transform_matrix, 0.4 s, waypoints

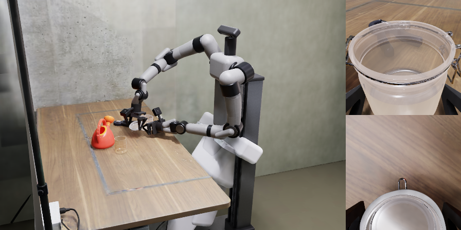R 452 -202 62, 16 10 -98, 57 -82 1, 79. L 353 -246 38, 40 -89 -21, -91 -40 -1, 77. Camera 940 1687 839, -33 -88 -34, -93 36 0
right matrix: 0.809 0.566 0.155 0.452 0.558 -0.824 0.097 -0.202 0.183 0.008 -0.983 0.062; gripper: 0.079
left matrix: 0.080 -0.915 0.396 0.353 -0.193 -0.404 -0.894 -0.246 0.978 -0.005 -0.209 0.038; gripper: 0.077

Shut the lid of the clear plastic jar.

right matrix: 0.740 0.567 0.362 0.440 0.508 -0.824 0.252 -0.206 0.441 -0.002 -0.897 0.100; gripper: 0.074
left matrix: 0.096 -0.911 0.401 0.352 -0.204 -0.412 -0.888 -0.244 0.974 0.003 -0.225 0.031; gripper: 0.071
